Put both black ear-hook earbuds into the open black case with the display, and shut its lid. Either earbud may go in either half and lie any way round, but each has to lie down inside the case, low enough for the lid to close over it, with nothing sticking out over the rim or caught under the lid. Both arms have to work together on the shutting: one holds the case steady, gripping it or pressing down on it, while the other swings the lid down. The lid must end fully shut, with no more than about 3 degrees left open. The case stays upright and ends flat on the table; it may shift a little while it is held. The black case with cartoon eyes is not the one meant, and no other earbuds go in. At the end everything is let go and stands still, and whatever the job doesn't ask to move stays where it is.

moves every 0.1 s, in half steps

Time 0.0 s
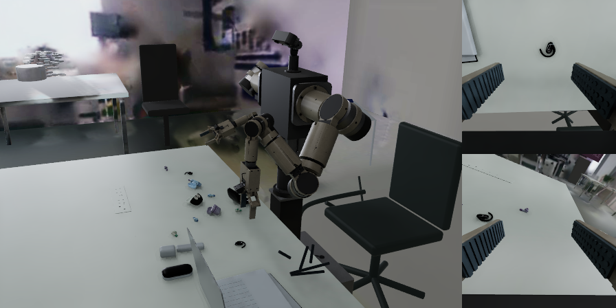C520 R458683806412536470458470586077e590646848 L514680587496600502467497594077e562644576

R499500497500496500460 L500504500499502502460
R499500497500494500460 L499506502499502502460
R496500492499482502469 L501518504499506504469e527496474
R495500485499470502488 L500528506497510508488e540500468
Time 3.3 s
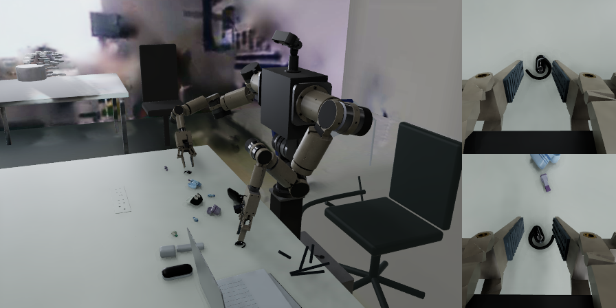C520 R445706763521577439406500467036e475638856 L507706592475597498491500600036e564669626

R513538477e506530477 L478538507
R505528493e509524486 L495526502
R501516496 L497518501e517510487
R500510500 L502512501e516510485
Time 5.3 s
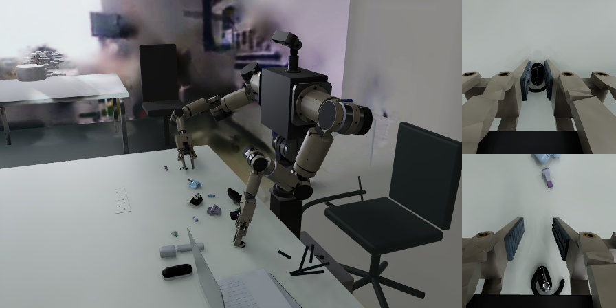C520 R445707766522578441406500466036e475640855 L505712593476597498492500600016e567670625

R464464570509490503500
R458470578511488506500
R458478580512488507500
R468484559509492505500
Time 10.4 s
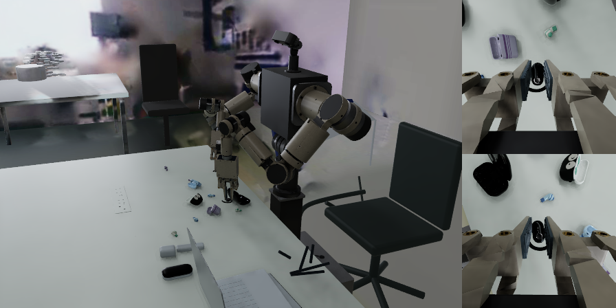C520 R486691714494585448400499510016e474649811 L498691646505598518596500472015e542649612

R574512410499518497490 L530502588498564499490
R570518413500518500490 L537504592499564502490e480480527
R562520423500514500490 L540504587499558502490e481482527
R557522431498510499490e558510430 L539502578497552501490
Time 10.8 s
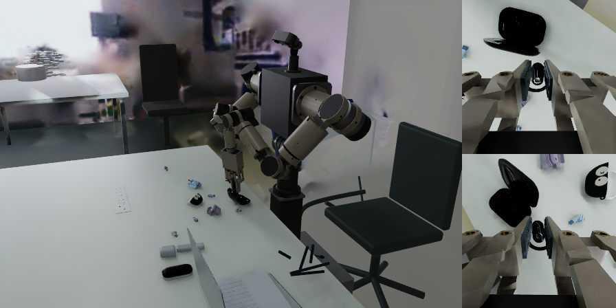C520 R500696696488585448403500523016e484650791 L506691665512598513572500431016e538646619

R541518451500508500490e543506452 L529502560498536499490
R531512469501506498490 L520502539498522499490
R516508480 L513502524500514500490
R507504492 L507502511500506500490
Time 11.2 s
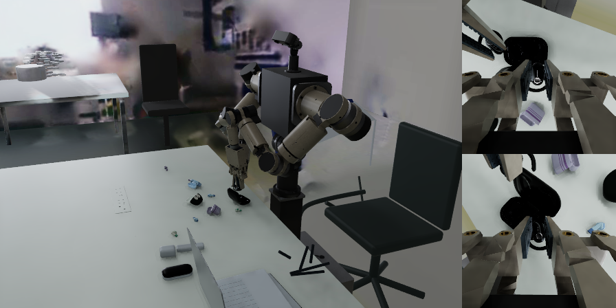C520 R506698689487585449403500526015e490651784 L510692673514598510560500420016e537645625

R503500497e491488495 L502500505
R501500498e491488497
hold
hold
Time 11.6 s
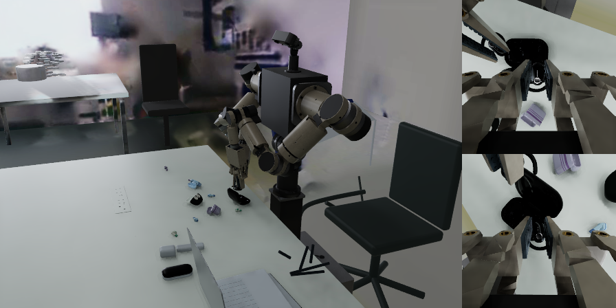C520 R506698689487585449404501526015e490650783 L510692674514599510560500420016e537645625

hold
R501502498
R502506494
R507514486
R512522479499502502490
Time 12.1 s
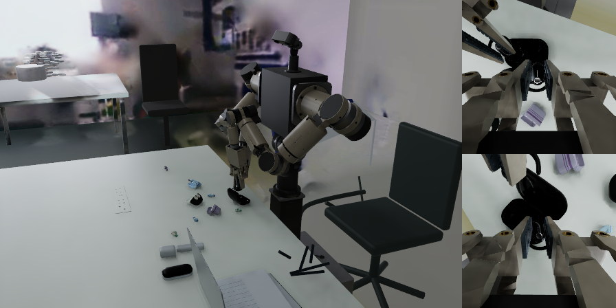C520 R507700687486585449404500527015e491650782 L510692674514599510560500420016e537645625

R512534479e509496486
R511546481e506496489
R503536491
R503524499
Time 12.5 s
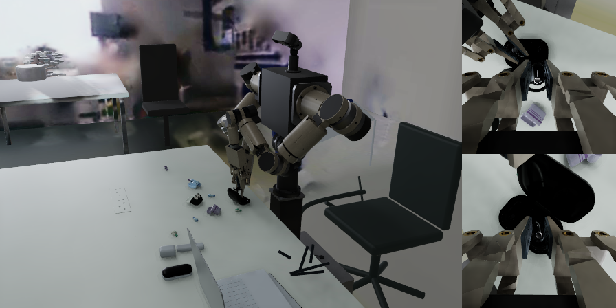C520 R509708683485585449404500527015e493650780 L510692674514599510560500420016e537645625

R502516501
R500510500e491490497
R500506500500500500514e491488497
R498502499500500500508
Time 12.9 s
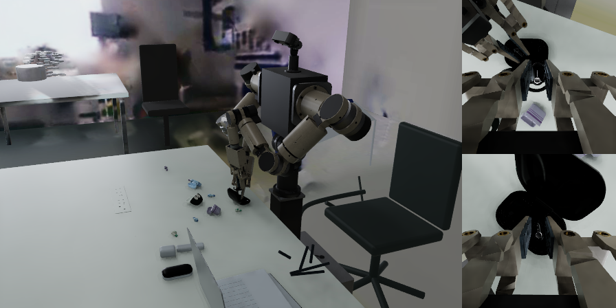C520 R509710683486585449404500527021e492649780 L510692674514599510560500420016e537645625

R500500500500502500505
hold
hold
hold
R500496500
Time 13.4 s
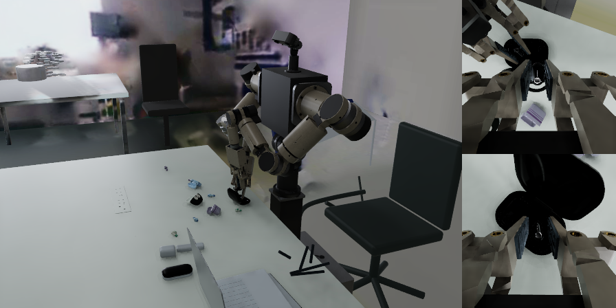C520 R509710684485585449404500528024e492649780 L510692674514599510560500420016e537645625

R500492500
R497476501498494499500
R496462505498488499500
R488474521493466502540
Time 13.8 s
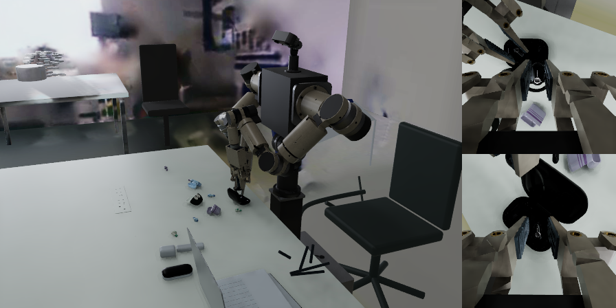C520 R509704685491584446401501517029e488648783 L510692674514599510560500420016e537645625

R484488537487444502540
R484502539489456500540
R488510532493468502522e487522565
R494510521496480501509e501522539
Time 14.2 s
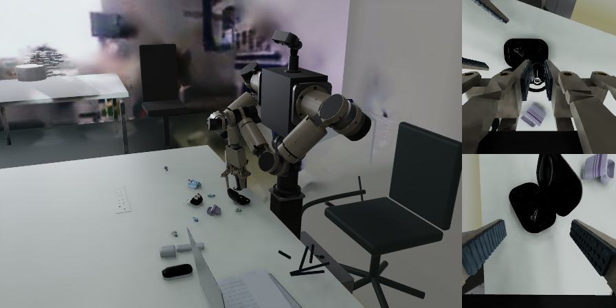C520 R507704692509579440401500485075e480651799 L510692674514599510560500420015e537645625

R498506510498492499500
R501502504
hold
hold
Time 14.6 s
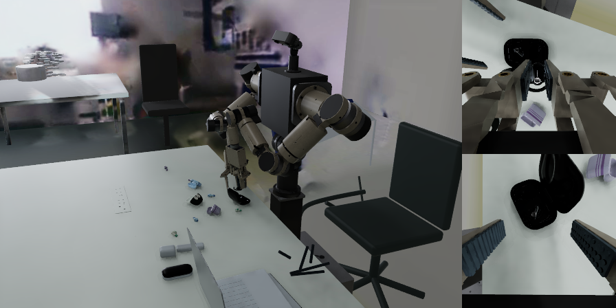C520 R507705693511579439402499482075e479651801 L510692674514599510560500420015e537645626

hold
L502504501
L503508503
L511524510
L520538516
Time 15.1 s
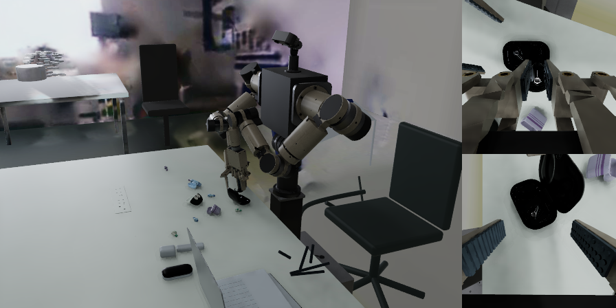C520 R507705693511579439402499482075e480651801 L512696675514599510560500420015e539647626

L527554520500502500490
L530566524
Re509510503 L518552515e534542523
Re509512503 L504534506e529532526
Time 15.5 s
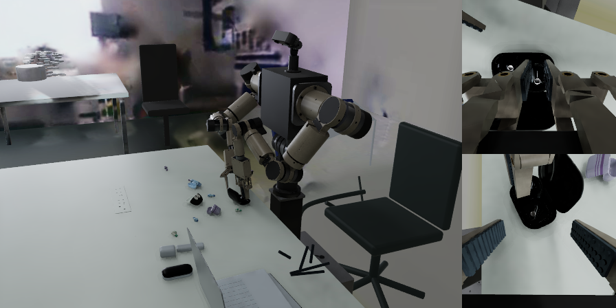C520 R506705693510579439402499482075e480652801 L516707679514599509559500419015e545655629

L502520505
L502512501
L500506500502500501514
L501502498500500500508e507508509
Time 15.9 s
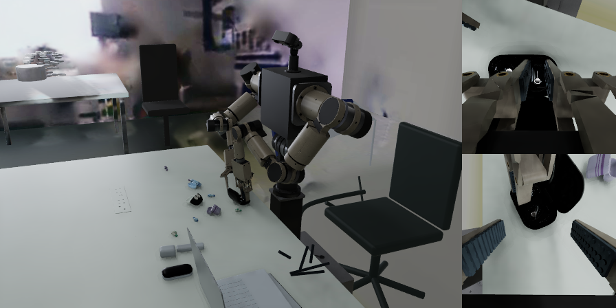C520 R507705693511579439402499482075e481652801 L516709679514599510559500419021e546656629

L501500498500500500505e507506511
hold
hold
hold
L500496500
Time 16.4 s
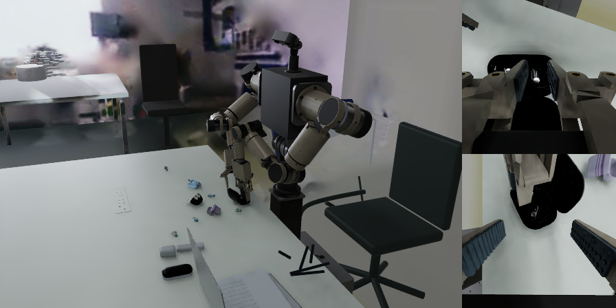C520 R507705693510579439402499482075e481653801 L516709679514599510559500419024e547657631

L500492500
R498504499501500498495 L500476500
R499508497501500498495 L500462500
R503518492 L496440492500500500476e483480513
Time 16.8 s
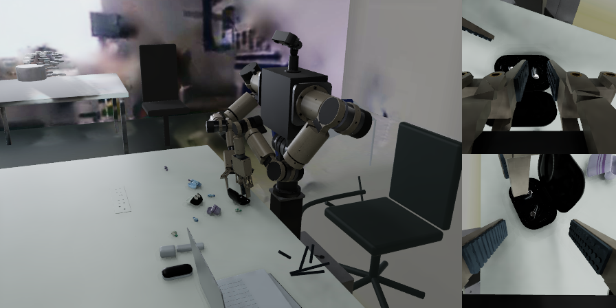C520 R506706692511579440402500482072e481653801 L516702678514599510559500419018e545655631

R504530489 L493420485500500500476e473466505
R503526491 L472436477502500501488
R502518494 L453458466
R500514494 L439480458
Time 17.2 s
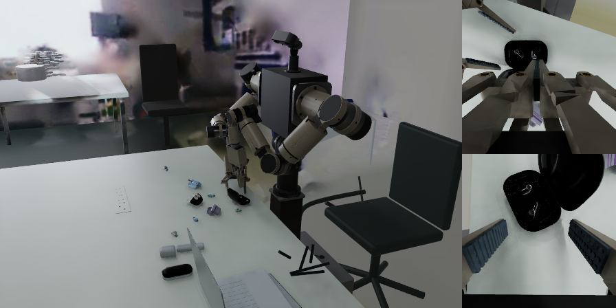C520 R507711690511579440402500482071e483655800 L509691672514598511559500419000e539647629

R501510496e511510500 L427496454e465444455
R501504498498500499479e508508503 L447518470e477464464
R501500498498500499479 L468536484
R500500500500500500486 L487540500
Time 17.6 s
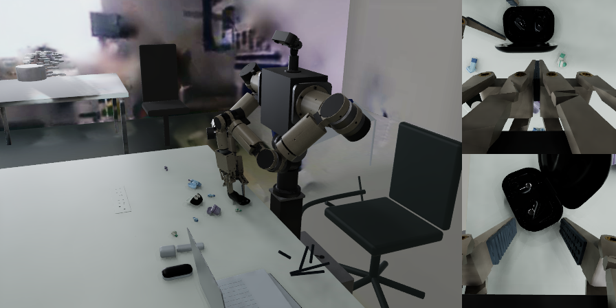C520 R507712690511578439402500482054e484656800 L499696668514598511559501419000e535641624

R500500500 L500538506
L502526505
L501512503
L502506501
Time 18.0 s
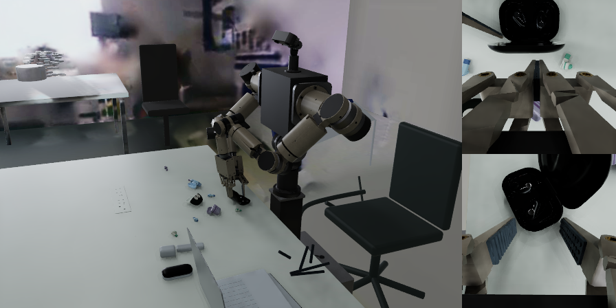C520 R507712690511578439402500482054e484656800 L499700668514598511559500419000e536643624

R500500500500500500507
hold
hold
R500500500500500500505 L502498501
L505496504
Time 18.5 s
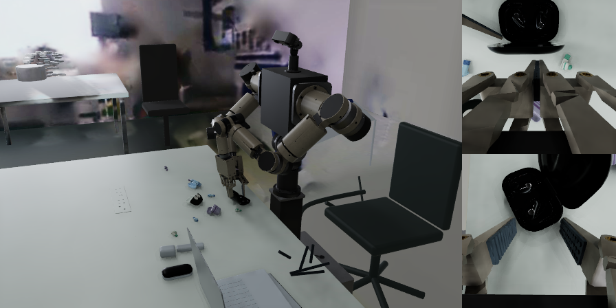C520 R507712690511578439402500482054e484656800 L499700668514598511559500419000e537644624

L516492510
L524486515
L532486522
L540488530
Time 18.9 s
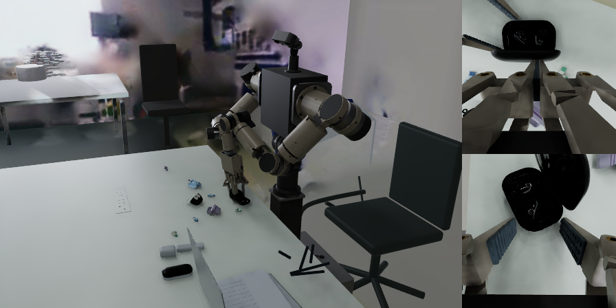C520 R507712690511578439402500482054e484656800 L506698672514598510559500419000e538646626

L541500532
L541512532
L535520526
L528526521
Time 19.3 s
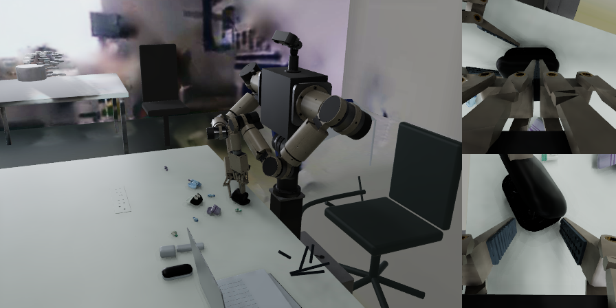C520 R507712690511578439402500482054e484656800 L514701679514598511559500419000e542651629

L520526514e521524518
L512522507e519522518
L508514507
L505508504
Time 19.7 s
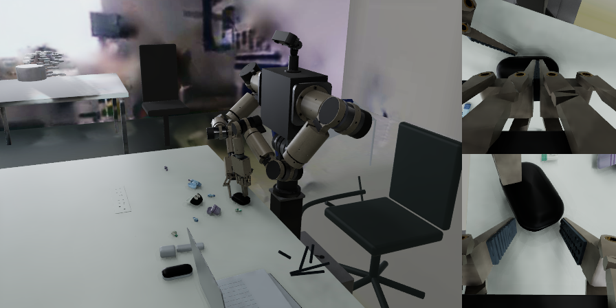C520 R507712690511578439402500482054e484656800 L516705680514598511559500419000e545655632

L502504501
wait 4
L502502501
L502504501
hold
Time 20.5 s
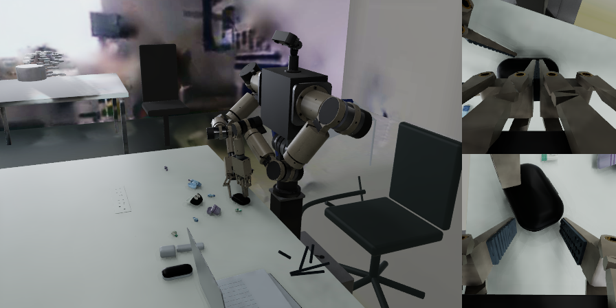C520 R507712690511578439402500482054e484656800 L516705681514598511559500419000e546655632

L500504500e508506514
L500504500e509508516
L501502503
L500500500
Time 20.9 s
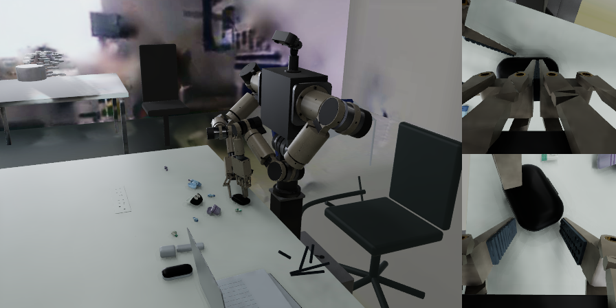C520 R507712690511578439402500482054e484656800 L516706680514598510559500419000e547656633

hold
L500498500
L500498500
L498498499
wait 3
R500500500500500500517 L500498500
R500500500500500500517 L500496500
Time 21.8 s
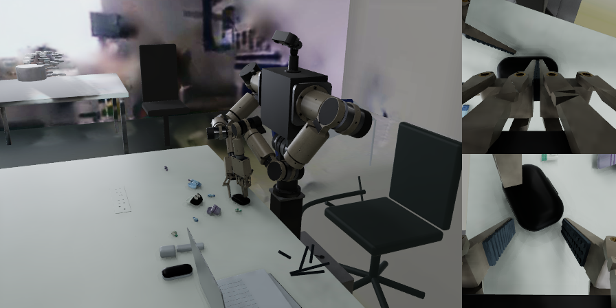C520 R507712690511578439402500482062e484655800 L516705680514598511559500419000e546656633

R501496503500500500513 L500486500
R500492506 L500476500
R497476514 L512464485
R495462519 L524454470
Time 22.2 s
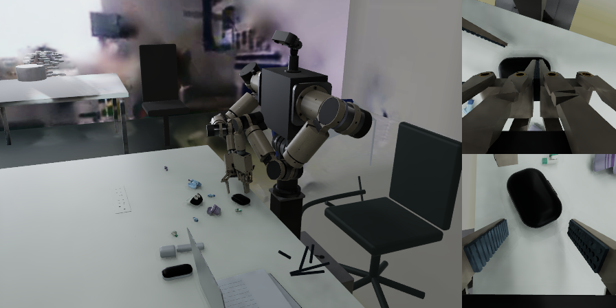C520 R507708692511579439402500482070e483655801 L518699678514598510559500419000e546655633

R494456517 L522466470
R496454516 L521480472e495496462
R498470510 L516490480e490492458
R499486504 L505494487
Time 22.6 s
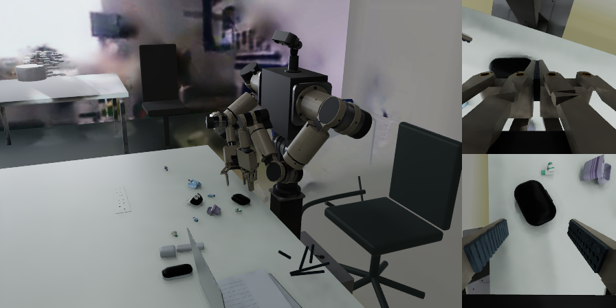C520 R506701695511579439402500482070e480652803 L522695673514598511559500419000e545655627

R499494502 L501498496
hold
Re507506498
Re507506498
